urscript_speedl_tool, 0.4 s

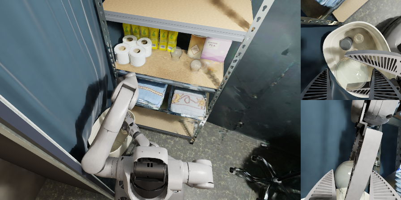R -238 1147 680, -62 4 78, 78 0 62, 85. L -240 1145 680, -29 95 -6, 61 14 -78, 105. Camera 1538, 1 83 56, 100 -1 0

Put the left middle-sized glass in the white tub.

speedl(in_tool([0.006, -0.003, 0.000, 0.00, 0.00, 0.00]), a=5) # right
rq_move(85) # right
speedl(in_tool([0.000, 0.000, 0.000, 0.00, 0.00, 0.00]), a=5) # left
rq_move(63) # left
